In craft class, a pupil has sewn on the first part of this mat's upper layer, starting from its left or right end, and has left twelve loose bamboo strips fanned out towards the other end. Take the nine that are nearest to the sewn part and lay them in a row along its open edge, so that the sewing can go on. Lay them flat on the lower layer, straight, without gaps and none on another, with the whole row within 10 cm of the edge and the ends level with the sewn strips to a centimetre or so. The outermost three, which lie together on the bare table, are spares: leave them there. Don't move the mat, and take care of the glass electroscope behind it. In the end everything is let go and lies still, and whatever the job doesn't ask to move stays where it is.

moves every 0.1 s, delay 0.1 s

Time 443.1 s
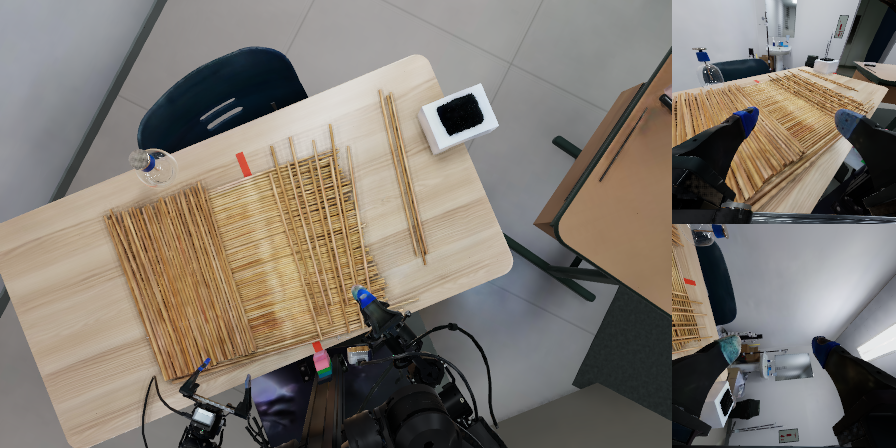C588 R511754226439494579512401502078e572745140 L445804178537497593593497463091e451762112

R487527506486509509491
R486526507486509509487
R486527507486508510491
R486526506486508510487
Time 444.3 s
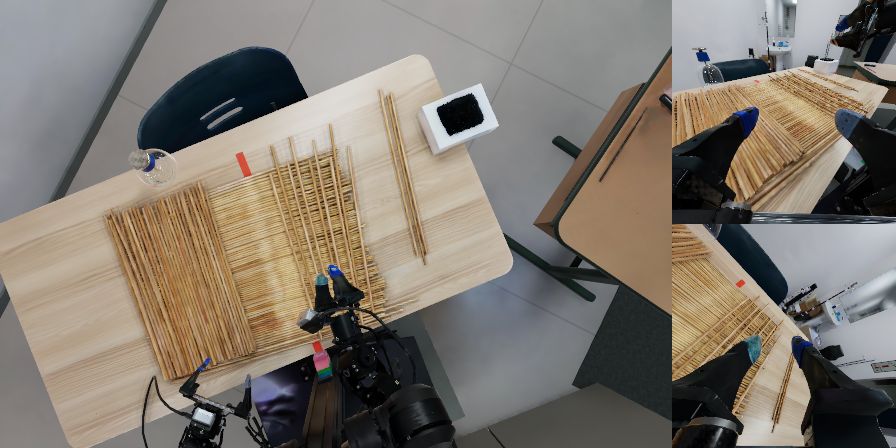C588 R496787233469530590558430543030e547764145 L445804178537497593593497463091e451762112

R486526506487509509491
R485526506486509509487e483510516
R487526507486509509491e487511520
R486525508487508509494
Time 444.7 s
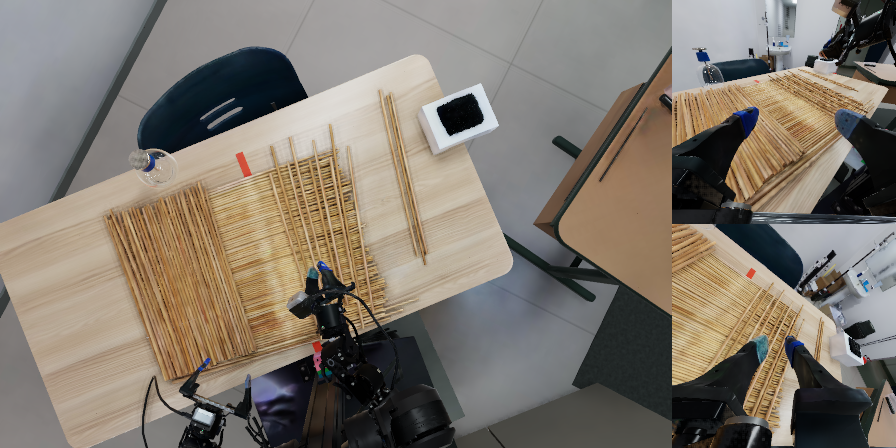C588 R491798236476544586572448546014e540768150 L445804178537497593593497463091e451762112

R486526507487509509500
R487526507487510509500e484507520
R488527507486509509500e490507524
R486525507487508509500
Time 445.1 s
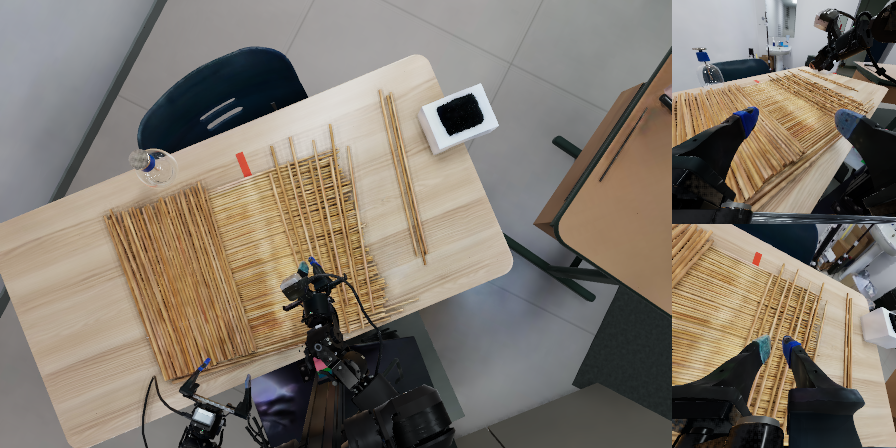C588 R486809238480559579584469544013e534771158 L445804178537497593593497463091e451762112

R487525508487509508500
R488524507488508508500
R490519507490507507500
R492516505492506505500
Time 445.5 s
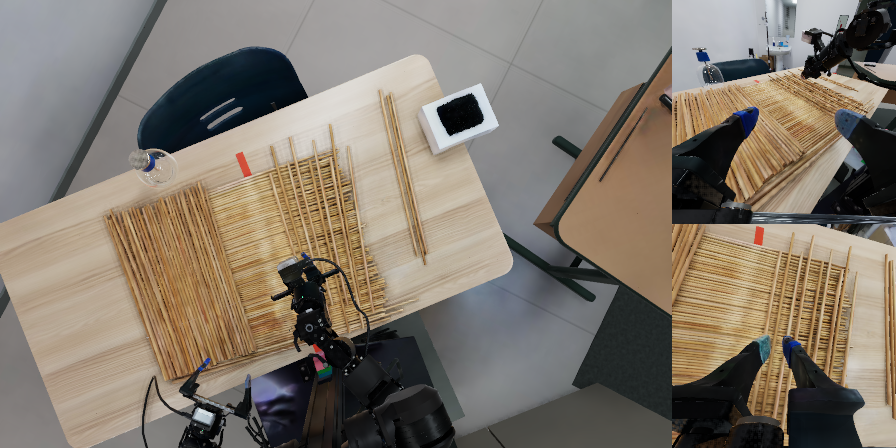C588 R481819240481570569591487538013e530772166 L445804178537497593593497463091e451762112

R495508504496503503500
R496506503497502502500
R495507503496503503500e502501515
R495506504497503503500e503501516
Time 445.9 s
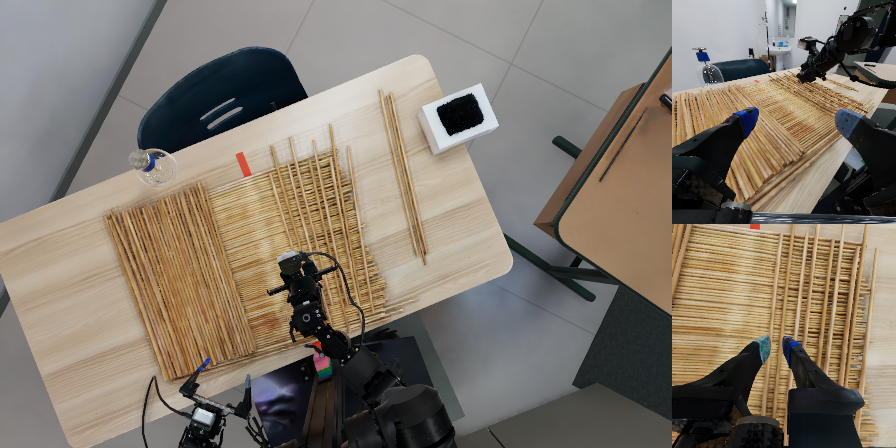C588 R479823240481574564594495534013e529772170 L445804178537497593593497463091e451762112

R496505504499501502500
R497505503498501502500
R497505503497502502500
R496504504497503503500
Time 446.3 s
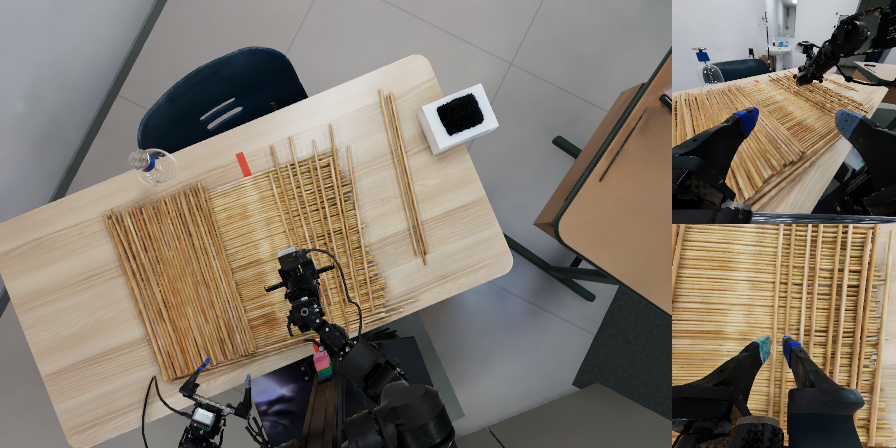C588 R479826241482576562595497532013e529772174 L445804178537497593593497463091e451762112

R495503503498502502500e501500511
R497501502e504500509
R500498503
hold
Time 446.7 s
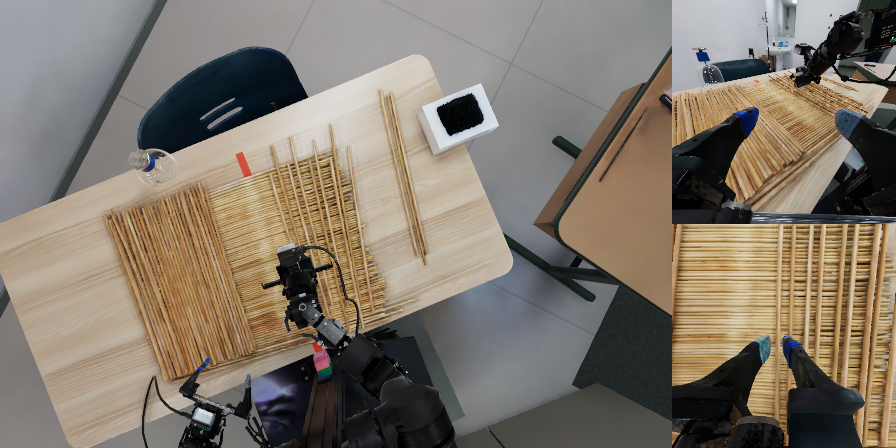C588 R477827241481578560595500530013e528772177 L445804178537497593593497463091e451762112

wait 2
R499506497
R498511494
R498512493
R498511494
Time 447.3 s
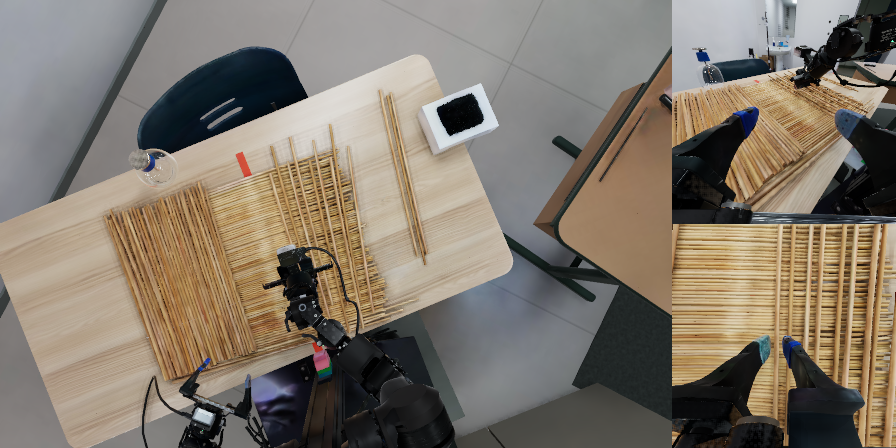C588 R477829241481576562595499530013e528772177 L445804178537497593593497463091e451762112

R499510496
R500510496e503500505
R500506497e504500506
R500504501
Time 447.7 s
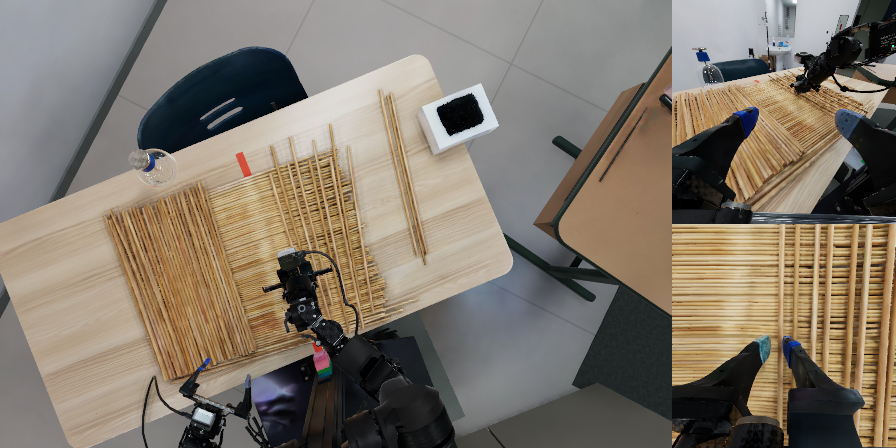C588 R477833239481577561595500530013e527772177 L445804178537497593593497463091e451762112

R500505501
R499507499
R499506499
R498502500
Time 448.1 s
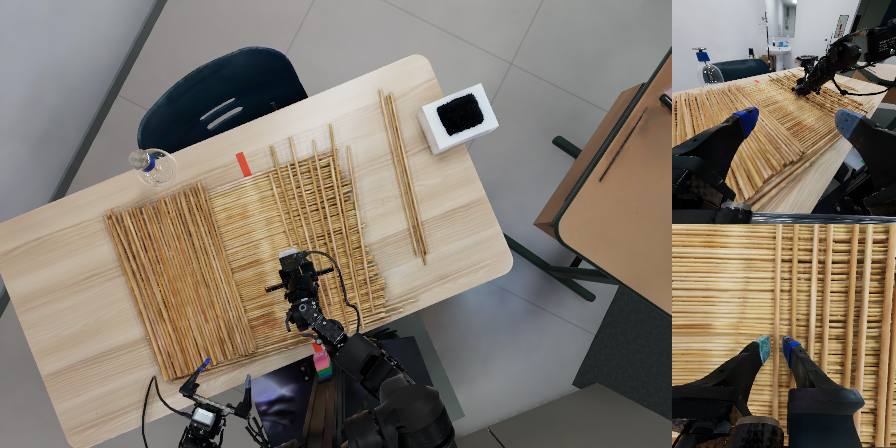C588 R478835239482577562595498530013e527772178 L445804178537497593593497463091e451762112

hold
hold
hold
R499503499
R499504499
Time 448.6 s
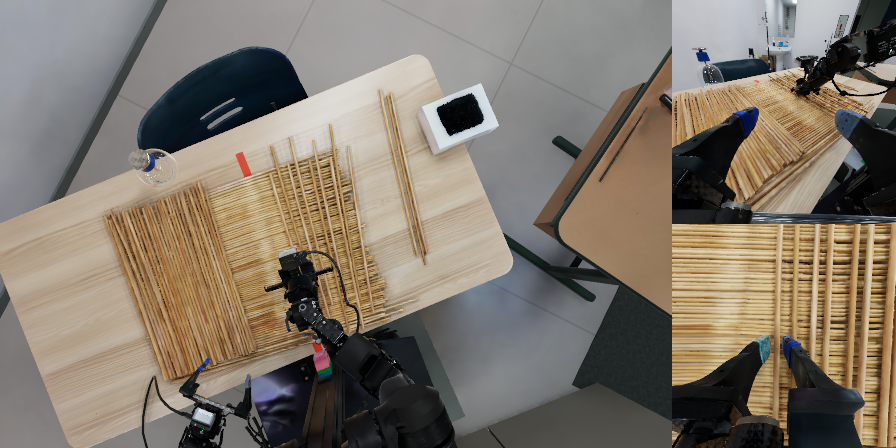C588 R478835240482576562595499530013e527772178 L445804178537497593593497463091e451762112

R500504498
R501504497
R501503497
R501504497
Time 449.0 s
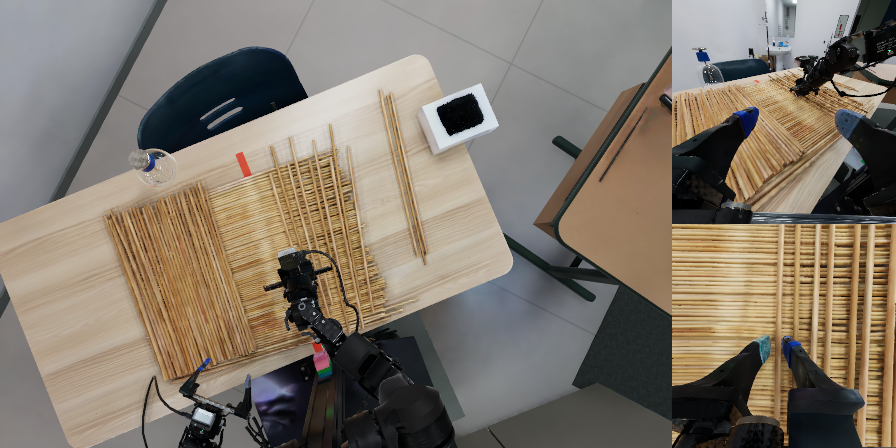C588 R477835240481575563595499530013e526772178 L445804178537497593593497463091e451762112

R501503498
R501503497
R501503497
R501503497
R501503497498500500488
R501503497498500500488
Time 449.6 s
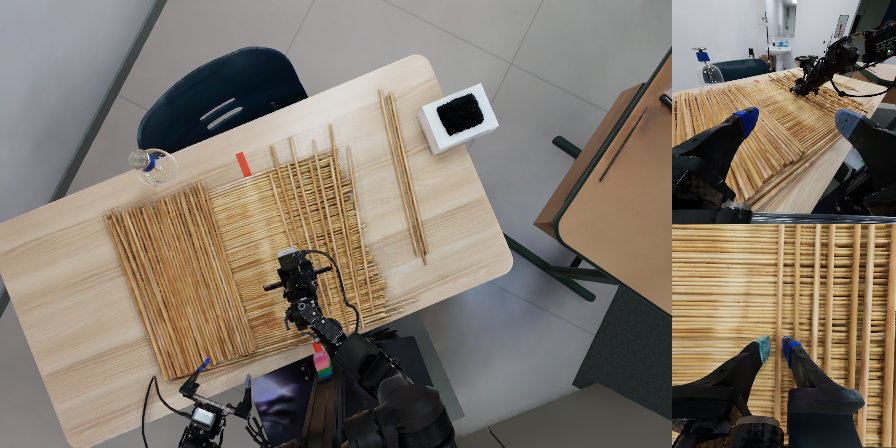C588 R477835240481575563595499530010e526772178 L445804178537497593593497463091e451762112

R500503497498500500494
R500503496499499500494
R501503496499499500494
R495500507
R490497517
R492497517
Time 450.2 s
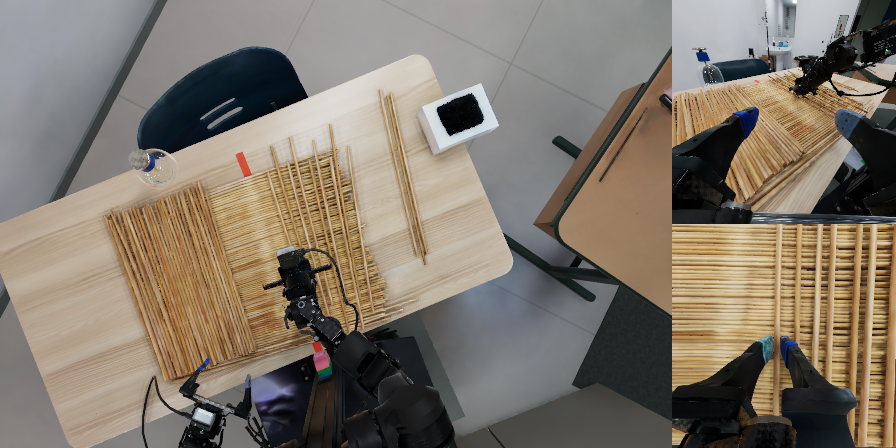C588 R476835243480576561595500531007e525771180 L445804178537497593593497463091e451762112

R495496513
R496497506500500500514
R497497504501500501506
R498497503
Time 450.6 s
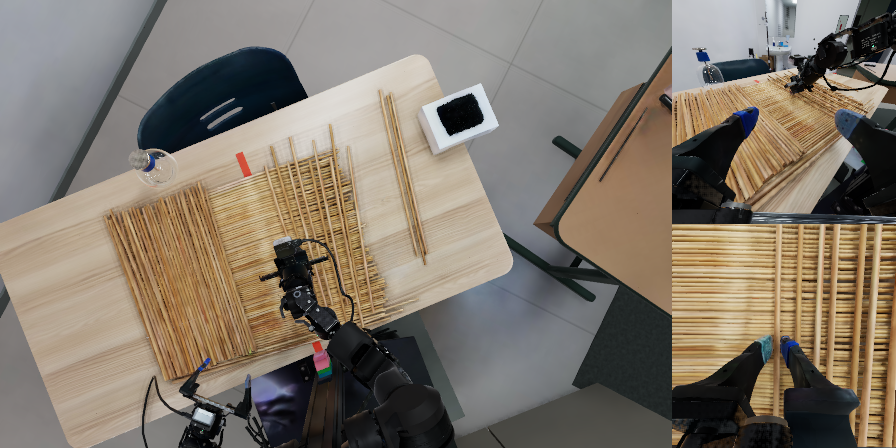C588 R475835245481578560595499530015e523770184 L445804178537497593593497463091e451762112

R498497502
R498497502
R498496502
R498497502
R499489501
R499481501
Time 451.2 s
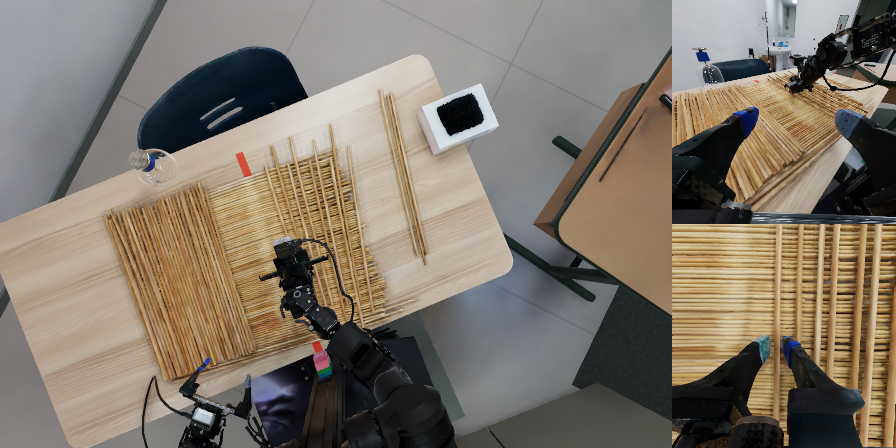C588 R474834245481577560595500530013e524770184 L445804178537497593593497463091e451762112

R502479512e511501509
R507485520501501500500e509498516
R507488522
R504494518
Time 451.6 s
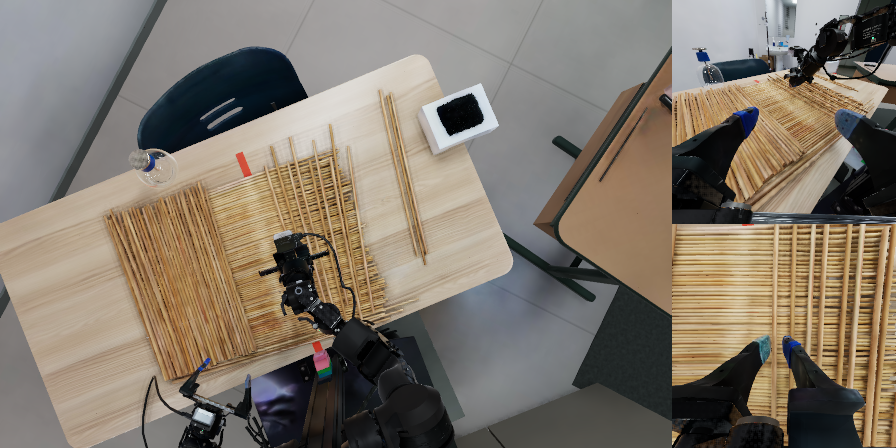C588 R476828251481577561596500529013e526770187 L445804178537497593593497463091e451762112

R504500514
R506503513
R506503512
R504501510
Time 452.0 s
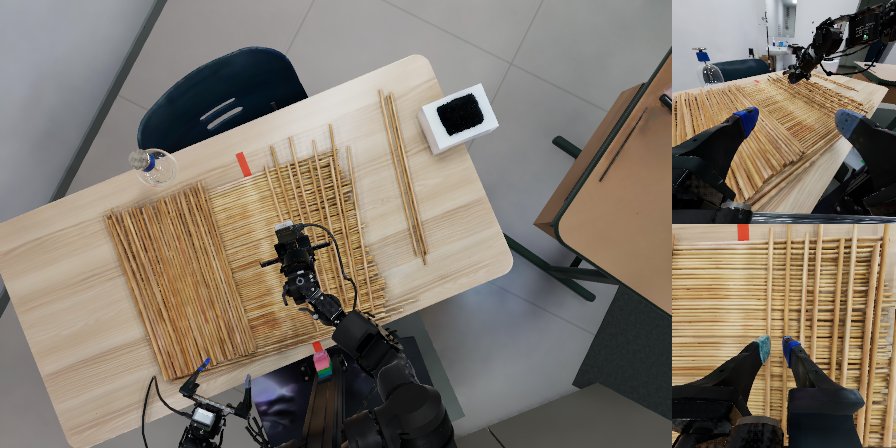C588 R476828255481577561595501530013e525769190 L445804178537497593593497463091e451762112

R504503505
R503506502
R503508500
R502507500
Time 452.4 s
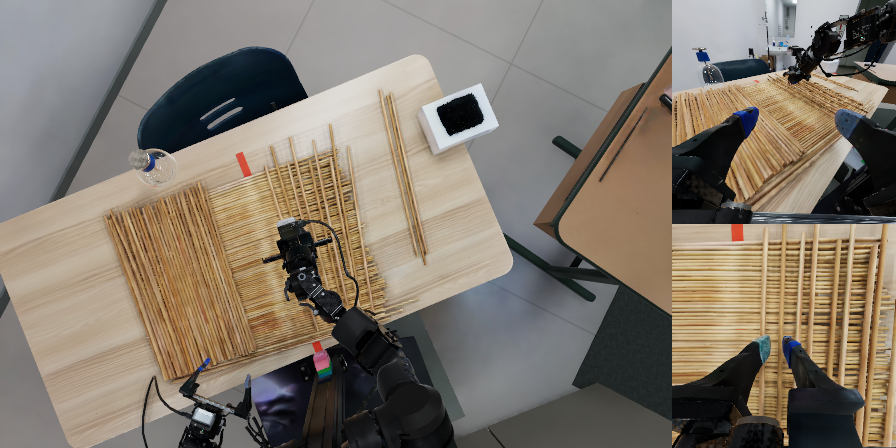C588 R478830256482577561596500529013e525769191 L445804178537497593593497463091e451762112

R499503500
Re501498505
R500498502e502499505
R501498503
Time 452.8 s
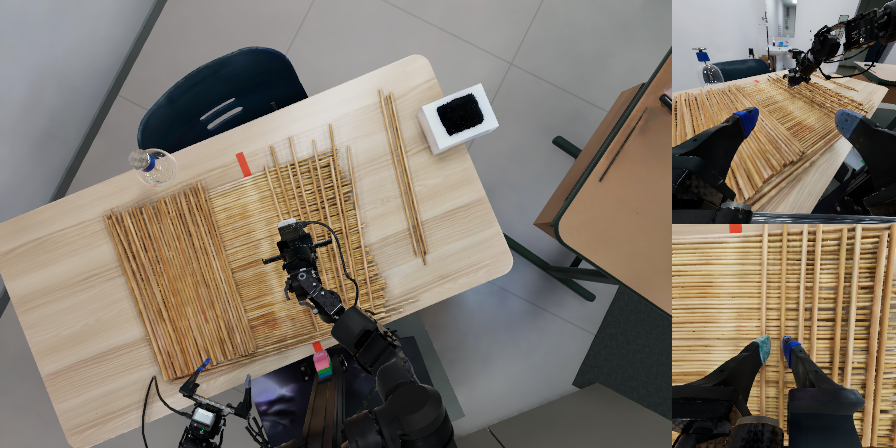C588 R477831255480577560596502529013e524768191 L445804178537497593593497463091e451762112

R503499503
R501499502
R500499502
hold
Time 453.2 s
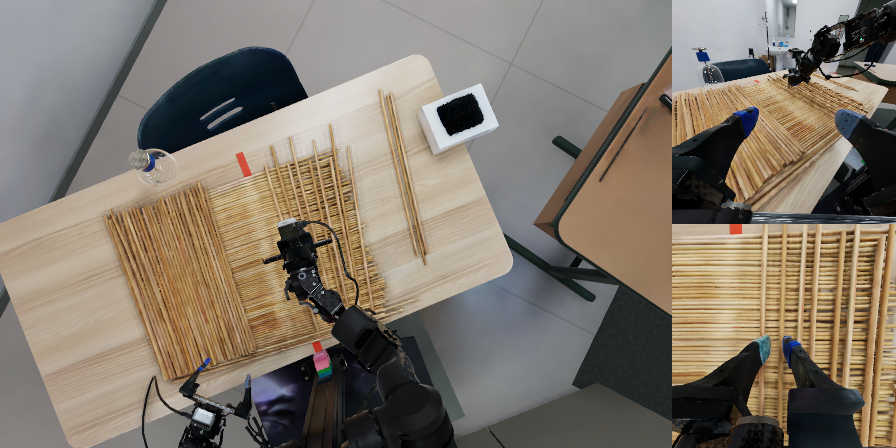C588 R477831256481577561596501529013e525768192 L445804178537497593593497463091e451762112

hold
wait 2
R501504499
R502507499
R501510497
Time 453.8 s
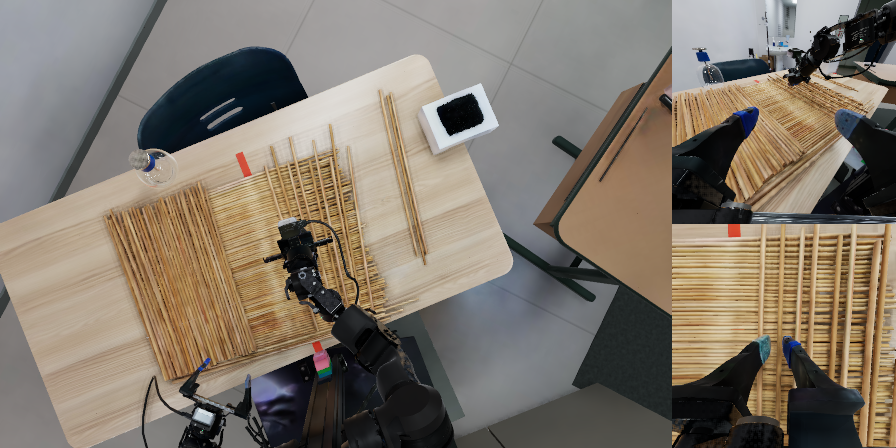C588 R479832256482576562596499529013e524768192 L445804178537497593593497463091e451762112

R499510497
R498506498499501501488
R498502499499501500488
R498500499499500500495
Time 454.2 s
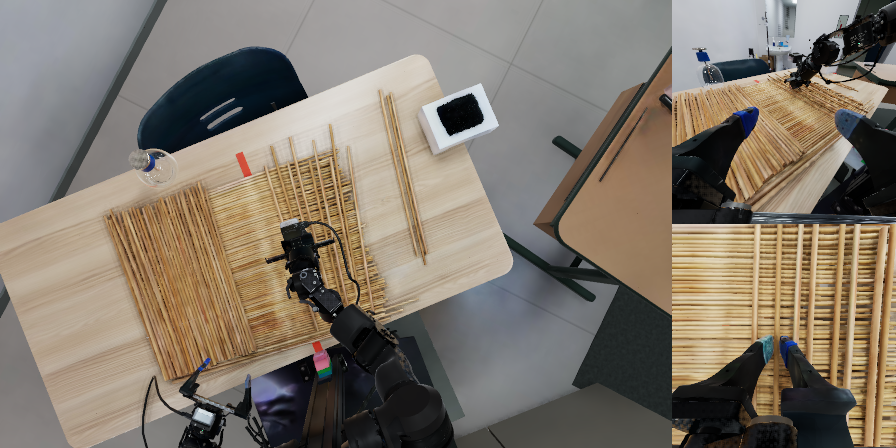C588 R479835256482577562596499529006e523768192 L445804178537497593593497463091e451762112

R498500499499500501495
R498500499500500501495
R501500493
R503499486
R505500479
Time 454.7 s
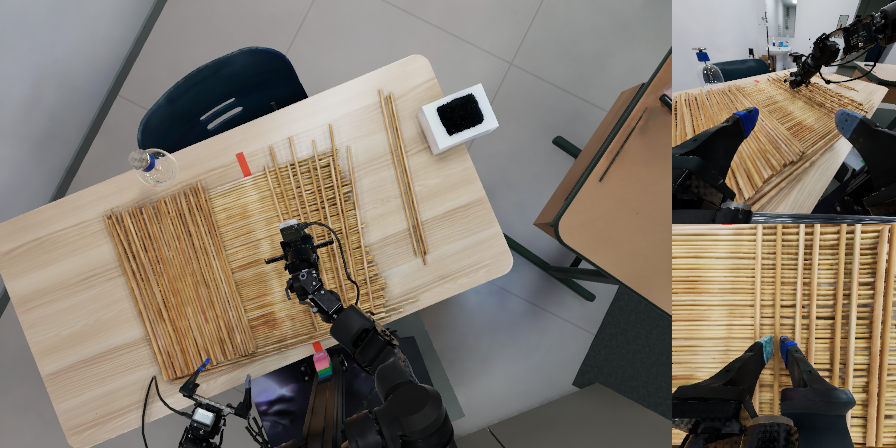C588 R478834254482577562596500528006e525769190 L445804178537497593593497463091e451762112

R508499478
R506499481
R504499484
R502499490
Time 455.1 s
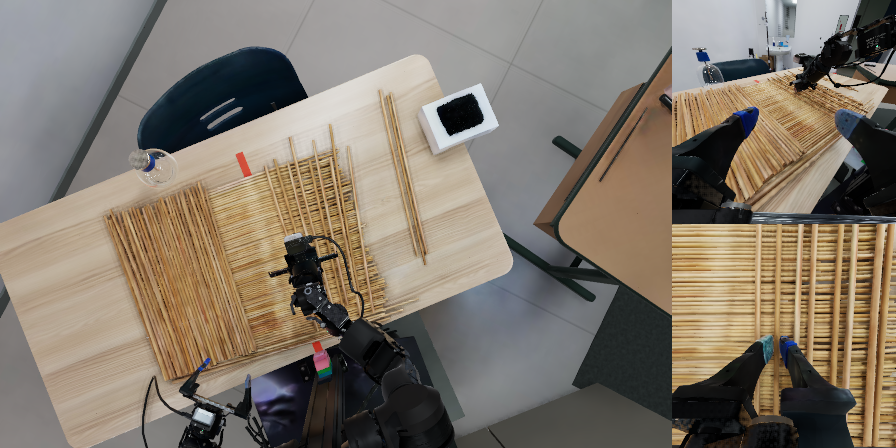C588 R481834247482577562596500528006e530771185 L445804178537497593593497463091e451762112

R502500493e507501500
R502500498500500500514e505500503
R501500500500499499508
R499499500500500500505
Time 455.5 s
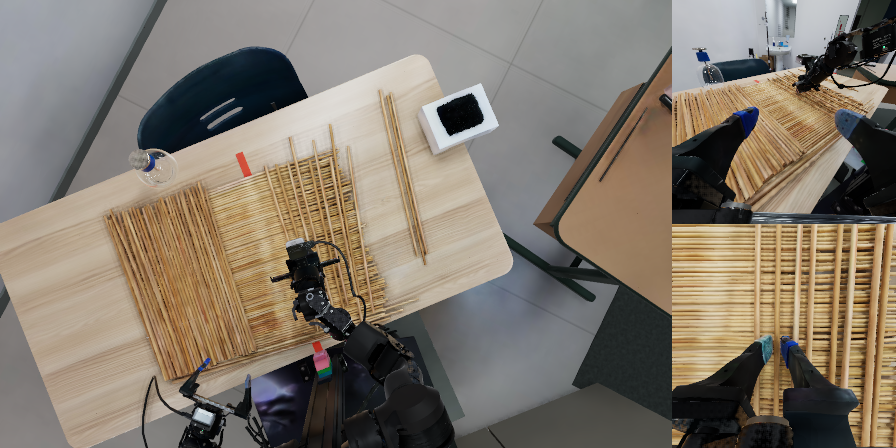C588 R482834245482577561596500529015e532772184 L445804178537497593593497463091e451762112

hold
hold
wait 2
R500492500
R500483500
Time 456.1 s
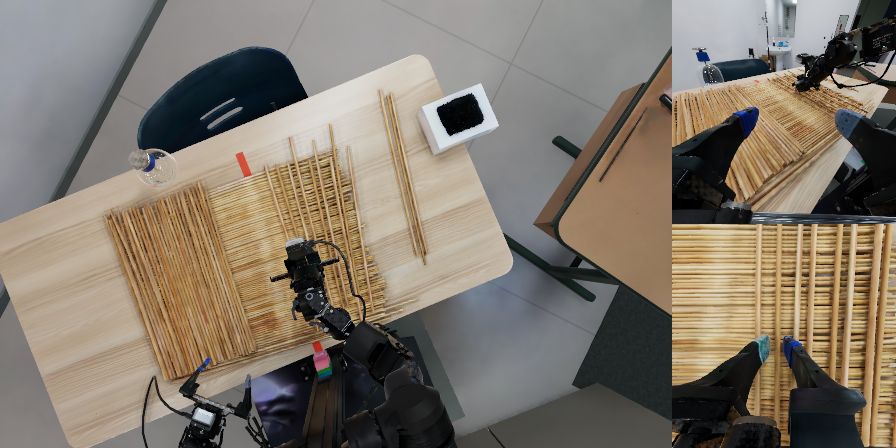C588 R481833245482577561596500528014e532772185 L445804178537497593593497463091e451762112

R504482510
R507486519501501500500
R511492527
R510495528500502500500
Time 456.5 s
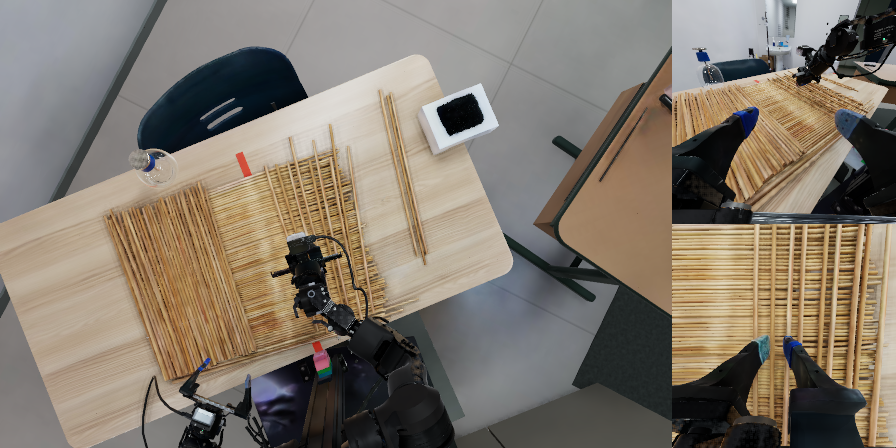C588 R483827250482576562596500528014e534771187 L445804178537497593593497463091e451762112

R512498524e496497508
R508500514e496499502
R505502510500502500500
R502503509
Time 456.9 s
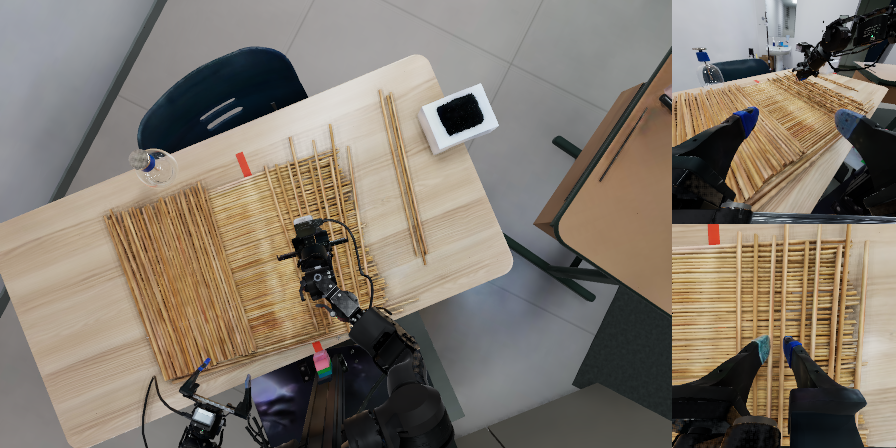C588 R487827257484577562597499526014e534770190 L445804178537497593593497463091e451762112

R504502511
R504502509
R502501506
R501503503
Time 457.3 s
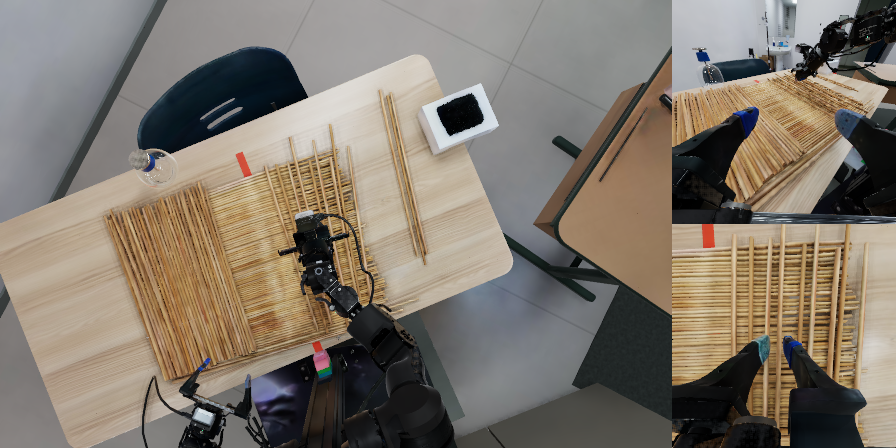C588 R488828260484577562597499525014e533770192 L445804178537497593593497463091e451762112

R501506501
R502508500
R500507499
R499503500
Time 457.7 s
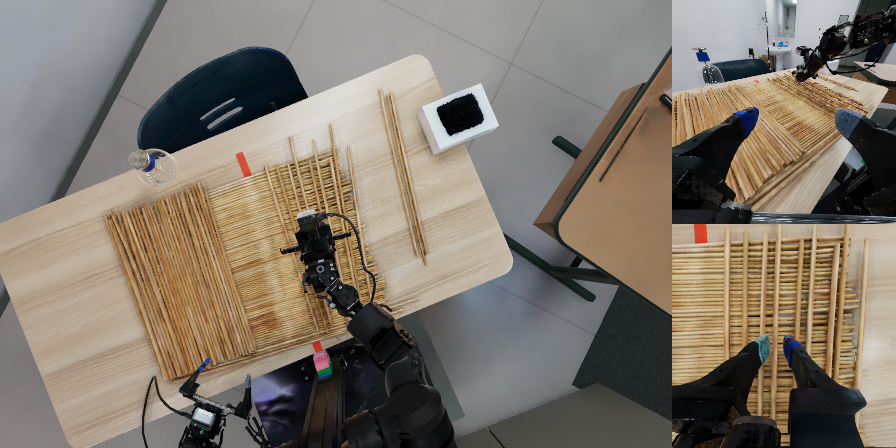C588 R489830261485577562597498525014e532769192 L445804178537497593593497463091e451762112

hold
hold
hold
hold
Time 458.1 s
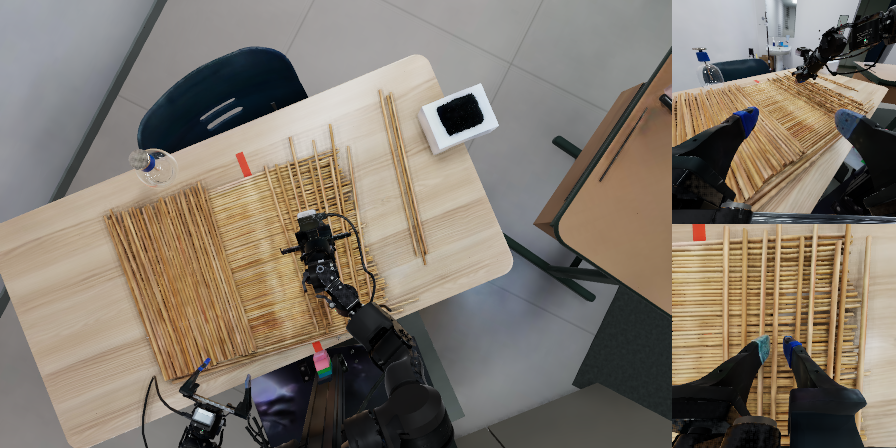C588 R489831261485577562597499525014e531769192 L445804178537497593593497463091e451762112

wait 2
R499504499
R499507499
R500510498
R501510498
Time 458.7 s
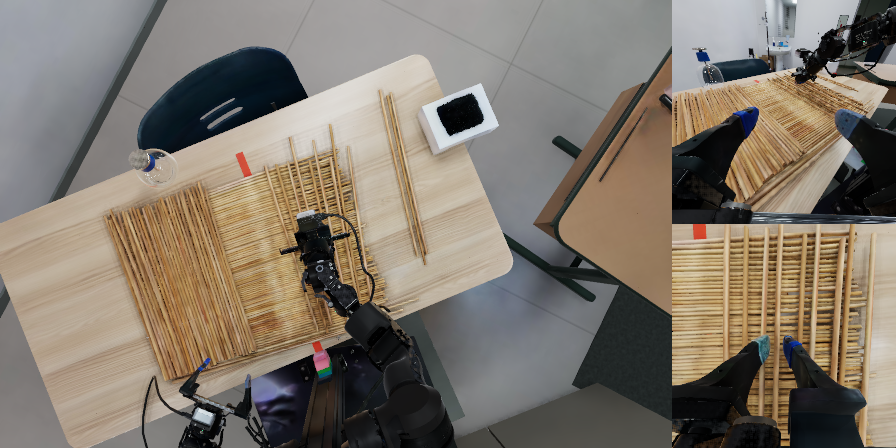C588 R488832260484577562597499525014e530769192 L445804178537497593593497463091e451762112

R501507498499501500486
R501503499499501500486
R501500500500500500494
R501501500500500500495
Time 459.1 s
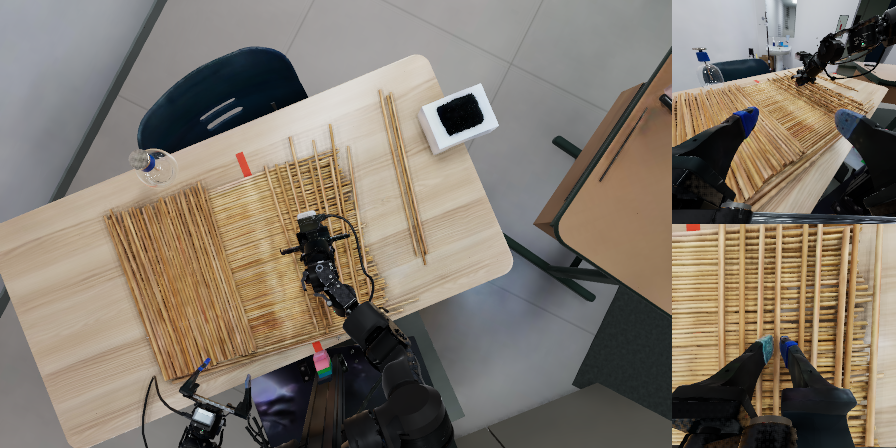C588 R488834260484577562597500525007e530769192 L445804178537497593593497463091e451762112

R501501500500500500495
R504500493
R506499485
R508500478
R509500476
